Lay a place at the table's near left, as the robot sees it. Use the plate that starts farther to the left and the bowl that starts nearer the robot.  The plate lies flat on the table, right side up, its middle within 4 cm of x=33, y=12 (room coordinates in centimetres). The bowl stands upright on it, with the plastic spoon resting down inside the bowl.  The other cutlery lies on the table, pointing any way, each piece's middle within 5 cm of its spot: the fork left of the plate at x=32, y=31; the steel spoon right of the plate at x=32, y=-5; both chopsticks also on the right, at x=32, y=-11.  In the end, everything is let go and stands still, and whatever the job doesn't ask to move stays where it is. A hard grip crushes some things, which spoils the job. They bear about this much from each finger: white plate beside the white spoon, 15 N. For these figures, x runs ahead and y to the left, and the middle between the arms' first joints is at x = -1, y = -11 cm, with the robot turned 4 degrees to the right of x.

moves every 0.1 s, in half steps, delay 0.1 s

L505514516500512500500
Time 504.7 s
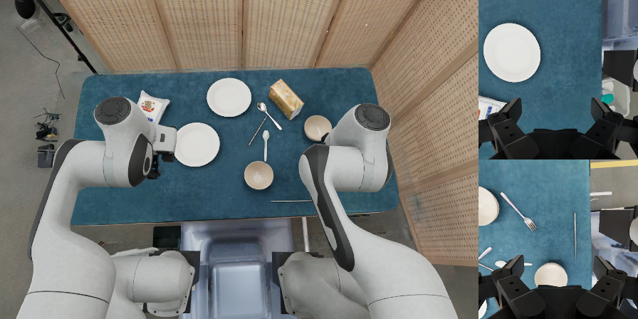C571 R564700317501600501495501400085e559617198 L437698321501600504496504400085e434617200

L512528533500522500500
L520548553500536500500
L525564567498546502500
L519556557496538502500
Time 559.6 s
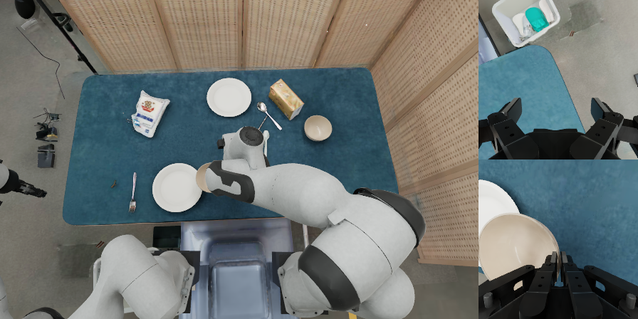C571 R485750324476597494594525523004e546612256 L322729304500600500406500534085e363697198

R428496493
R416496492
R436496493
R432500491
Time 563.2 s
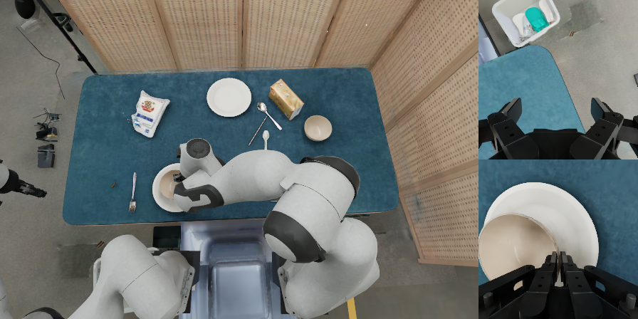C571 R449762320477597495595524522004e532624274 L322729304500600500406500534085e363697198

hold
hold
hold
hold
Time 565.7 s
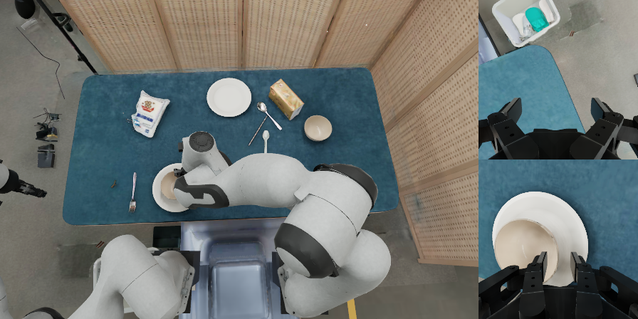C571 R454751323477597496595524520030e537619268 L322729304500600500406500534085e363697198

R595506532498506490500
R594512534498506490500
R594512536498506490500
R571506527498504492500
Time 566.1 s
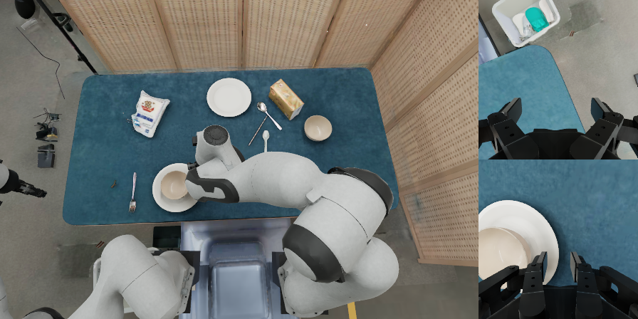C571 R467752328480598497597520516030e541617266 L322729304500600500406500534085e363697198

R571504527498504492500
R575504530498506490500
R586506536498506490500
R571504529498504490500
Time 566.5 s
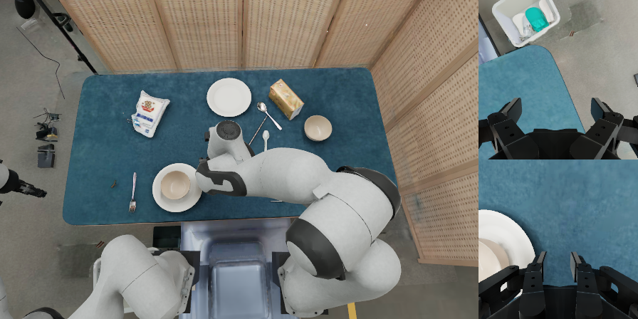C571 R477754333482598498598518512030e543617267 L322729304500600500406500534085e363697198

R575506532498504490500
R579506532499504488500
R586510536499504488500
R573506529499504488500
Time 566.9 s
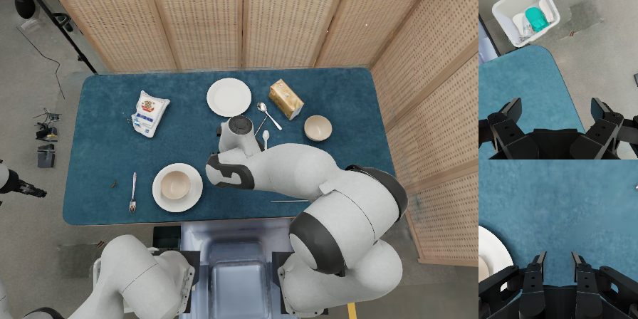C571 R487755338484599498598516508030e545617268 L322729304500600500406500534085e363697198

R575508532499504488500
R577510534499504488500
R586512538499506488500
R571512529498504490500
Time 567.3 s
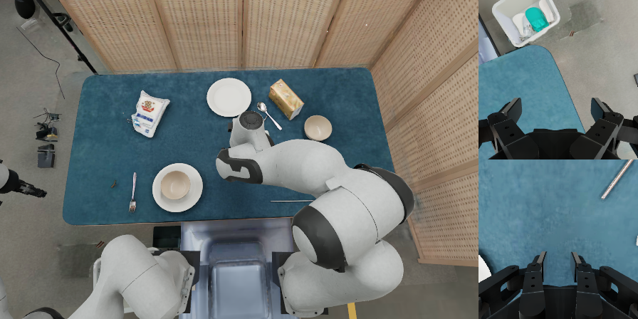C571 R498756343488599499599512505030e547617269 L322729304500600500406500534085e363697198

R573514531498504490500
R574516536496504490500
R582520540496504490500
R568518535496504490500
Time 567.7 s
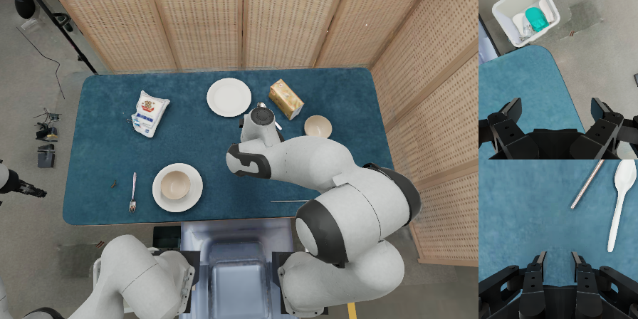C571 R509757348491600500600509501030e549617270 L322729304500600500406500534085e363697198

R568522539496504490500
R562524541496502490500
R558524543498502492500
R554524543498502492500
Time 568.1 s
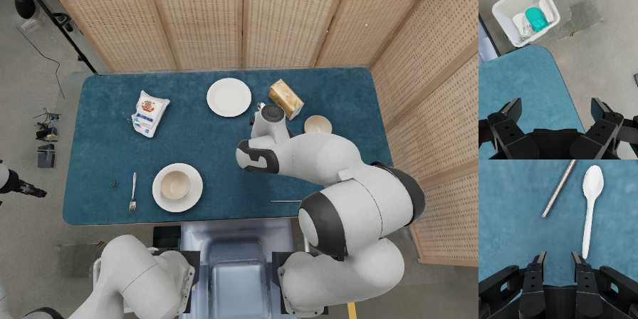C571 R519759351494600500600506498030e551617272 L322729304500600500406500534085e363697198

R544522538498502492500
R534524534498502492500
R525526531498502492500
R521526529498502494500
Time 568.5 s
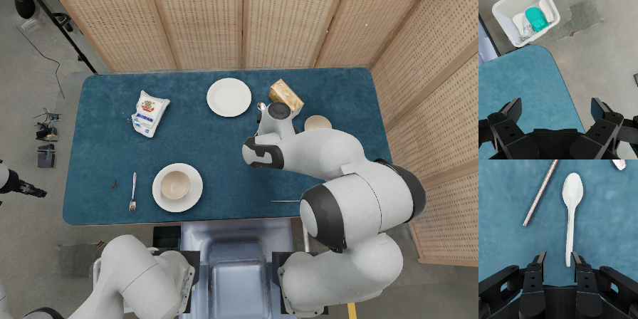C571 R525762354496600500600504497030e552619274 L322729304500600500406500534085e363697198

R517526527498504494500
R517526527500504492500
R517524527500504492500
R517524527500504492500
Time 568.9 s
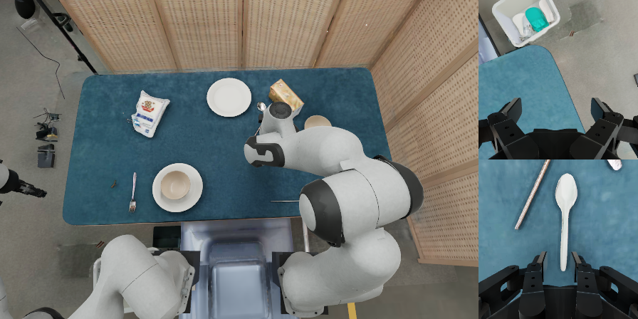C571 R528764355497600499600503496030e553620277 L322729304500600500406500534085e363697198

R513520527500504494500
R509516524500504494500
R505512522500504494500
R503510522502504494500
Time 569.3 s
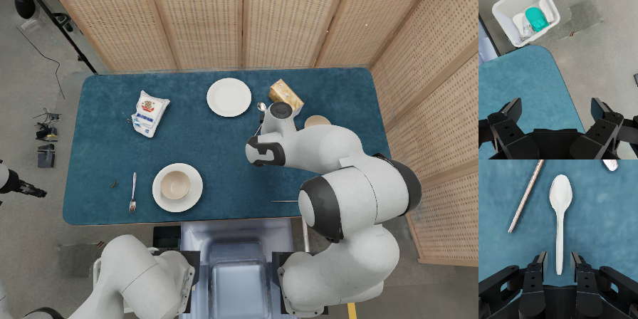C571 R529766356498600499600502495030e553621278 L322729304500600500406500534085e363697198

R503510520502502494500
R503510520
R501510516
R499508512
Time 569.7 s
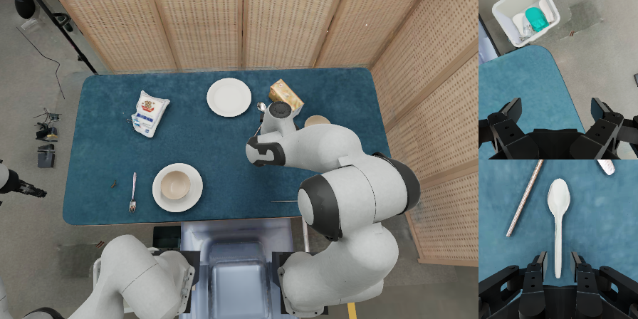C571 R530766357499600500600501495030e552621279 L322729304500600500406500534085e363697198

R500504508
R500502502
hold
R500496498
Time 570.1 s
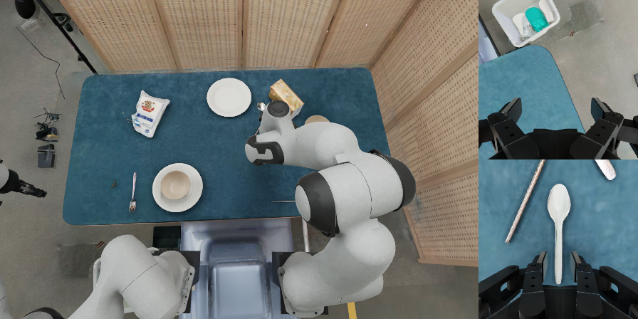C571 R529767359500600500600500494030e552622281 L322729304500600500406500534085e363697198

R500496498
R500496498
R500496498
R500496496
R500496496
R500496496
R500496496
R500496496
R500496496
R500496496
R500498496
R500498496
R500500496
R502500494
R500506496
R500512498
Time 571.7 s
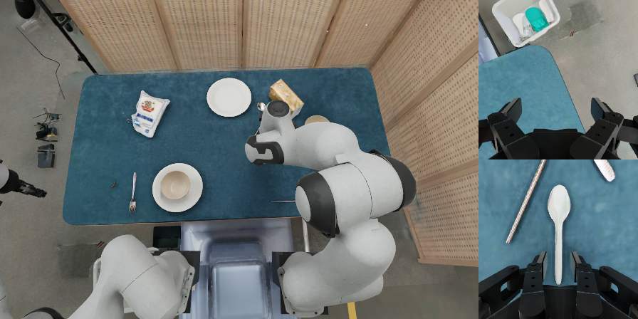C571 R529767359500600500600500494030e552622280 L322729304500600500406500534085e363697198

R500514502498502500500
R500518504
R500524508
R500526508
R500532510
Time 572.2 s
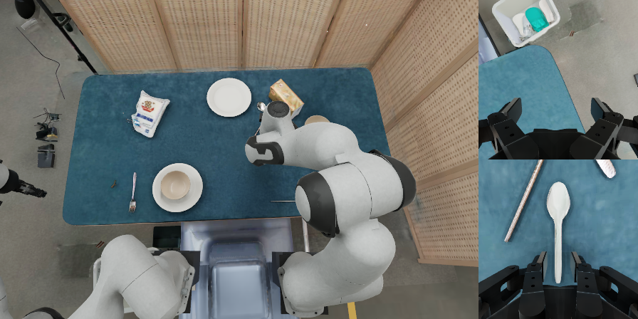C571 R530768358500600500600500494030e552623281 L322729304500600500406500534085e363697198

R497534512
R497532514
R497534516
R497534518
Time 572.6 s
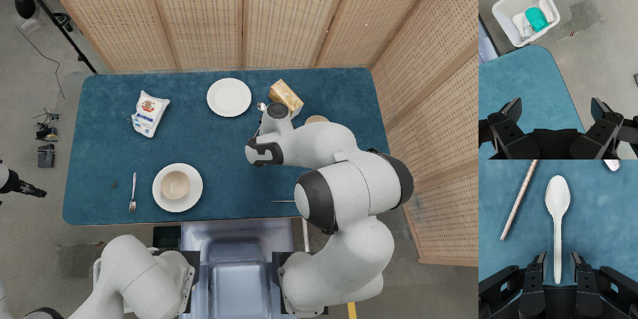C571 R530770357501600498600499494030e552623282 L322729304500600500406500534085e363697198

R497532520
R499530520
R499528522
R499526522
